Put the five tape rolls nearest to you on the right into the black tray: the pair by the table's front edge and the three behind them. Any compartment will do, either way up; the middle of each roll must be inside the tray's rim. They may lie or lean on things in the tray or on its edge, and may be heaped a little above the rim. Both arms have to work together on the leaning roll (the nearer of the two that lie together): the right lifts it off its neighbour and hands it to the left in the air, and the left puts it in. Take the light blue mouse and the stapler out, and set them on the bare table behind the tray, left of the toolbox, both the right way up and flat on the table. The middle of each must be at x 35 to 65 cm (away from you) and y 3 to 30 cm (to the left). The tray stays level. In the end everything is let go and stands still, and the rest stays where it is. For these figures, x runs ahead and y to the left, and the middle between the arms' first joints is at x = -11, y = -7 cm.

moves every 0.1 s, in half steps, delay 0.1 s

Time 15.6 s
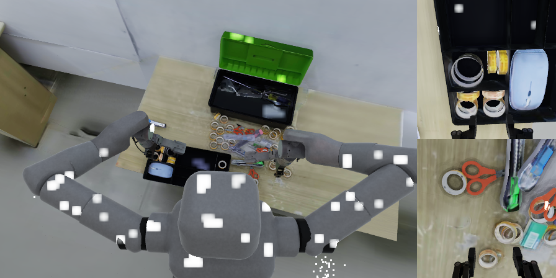C571 R573787317500600500503500600049e626672286 L443785333500600500480500402039e390687286

R562502492500500500500 L515502442
R548502493 L512502453
R525502496 L506500473
R514514498 L505506483
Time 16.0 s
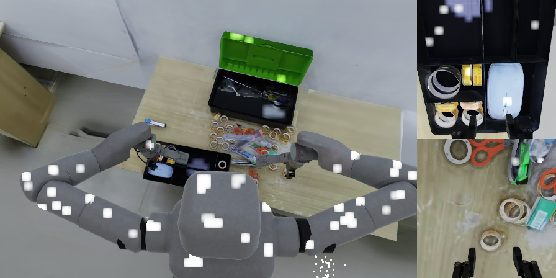C571 R582787315500600500502500600049e633676276 L445786324500600500480500402039e388688282

R511522498e513534484 L503510484
R511526496e513538482 L503514478
R508524489 L503512482
R509520491 L503510484
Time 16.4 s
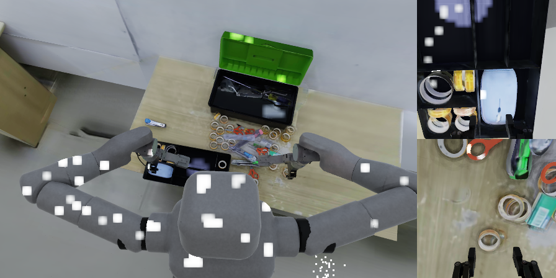C571 R584791315500600500502500600049e635681273 L446787321500600500480500402039e387689281

R509516497 L500508486
R509516497e506526487 L500508486
R509516497500500500500e509530483 L502508486
R506516491 L502508488
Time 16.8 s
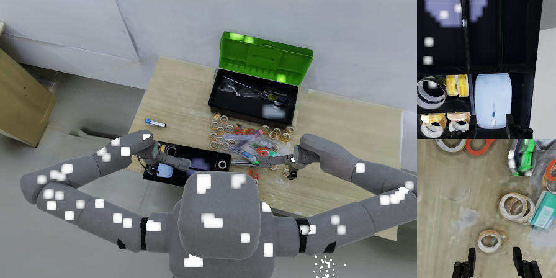C571 R585794316500600501501499600049e635683273 L447788319500600500480500402039e387689281

R504510490 L499506494
R502504498 L498502498
hold
hold
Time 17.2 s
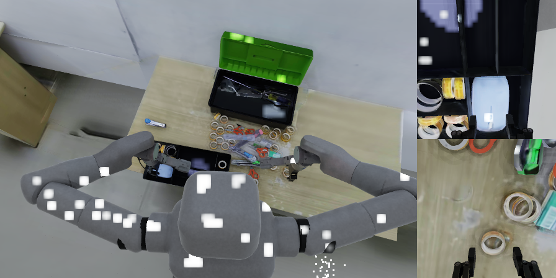C571 R586795315500600500502500600049e636685272 L447789319500600500480500402039e387690281

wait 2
L497516495
L497532491
L499532494
L502522500
L502514502
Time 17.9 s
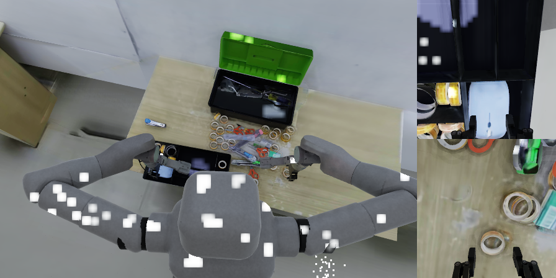C571 R586795315500600500502500600049e636685272 L447794318500600500480500402039e387691282

L502508502e498512498
L501504496e495512491
L498502488
L498500486
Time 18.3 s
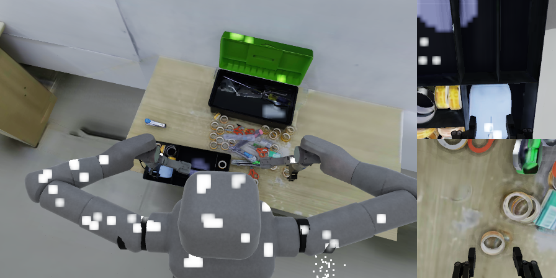C571 R586795315500600500502500600049e636685271 L446795318500600500480500402039e387693282

L498500486
L496502485
L497502483
L497498491
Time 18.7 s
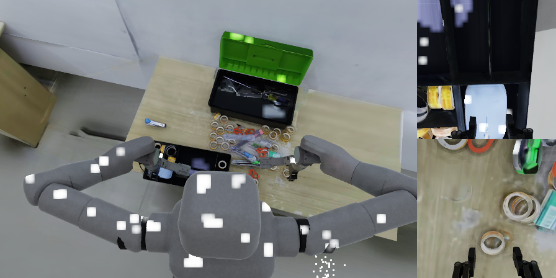C571 R586795315500600500502500600049e636685271 L446795316500600501480501402040e387693280

L500494498
L501494506
L502496511
L503498509500502498522
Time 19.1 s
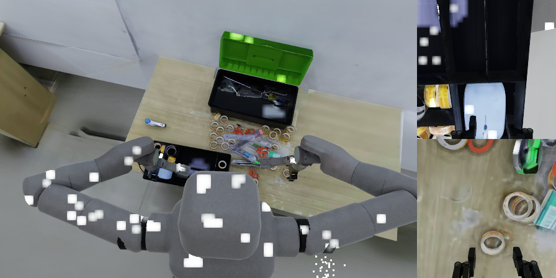C571 R586795315500600500502500600049e636685271 L446794316500600500480500402040e386693280

L503500505500502498522
L500500502500500500515
hold
hold
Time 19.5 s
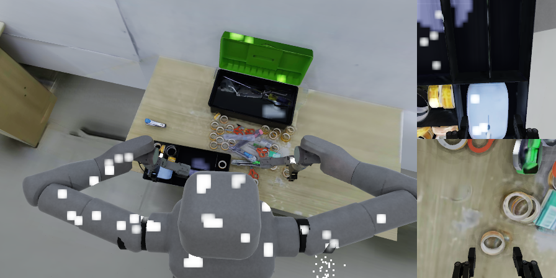C571 R586795315500600500502500600049e636685272 L446794316500600500479500402061e387693280

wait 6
R500516500 L502506502
R500532500 L503512505
R499536496 L502514502
R499530494e499526506 L500514500
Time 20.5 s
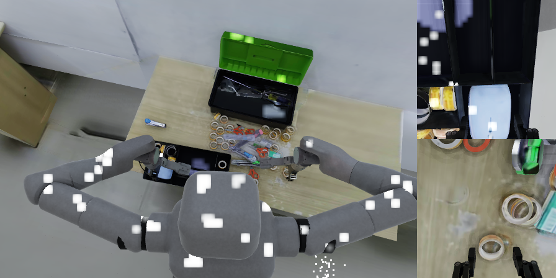C571 R586799315500600501503499600049e635687273 L447796317500600500480500402061e387693281

R499516496498498500470e500522498 L500508500500500500482
R500508490496500501470 L500504498500500500482
R501502494498500500480 L500502498500500500488
R500502498500500500488 L500502498500500500488
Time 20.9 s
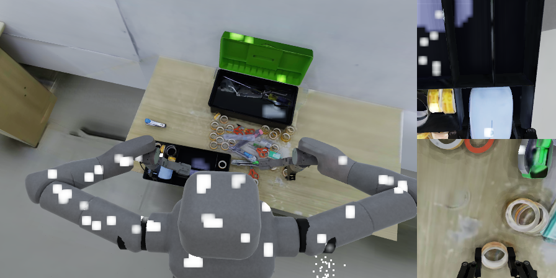C571 R586801315500600500502500600033e635689273 L446797317500600500480500402056e387693281

R500502498500500500488 L500502498500500500489
R500500498500500500488
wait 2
R500478498 L500476498
R500454498 L500452498
R497434506 L501428504502500500493
R499428508 L501418508
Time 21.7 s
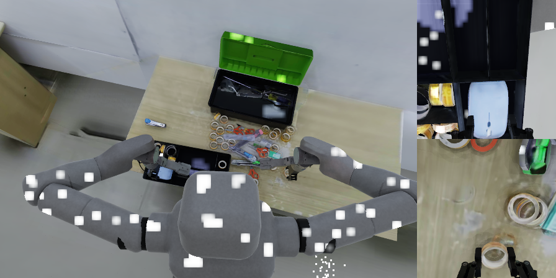C571 R586794313500600499502501600033e636688270 L446789316499600498480498402045e386691279

R498452510 L503446509
R498480510 L501480508
R500496502
hold
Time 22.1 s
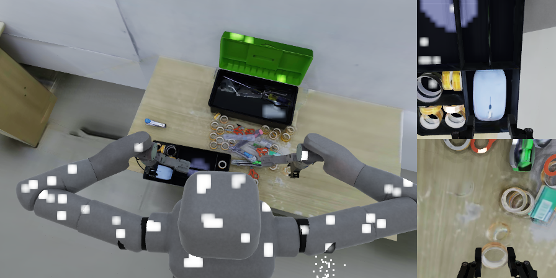C571 R586789315500600500502500600033e637686267 L447782317500600500480500402045e385690277

hold
L500516500500500500517
L500532500500500498517
L499544496498500500512
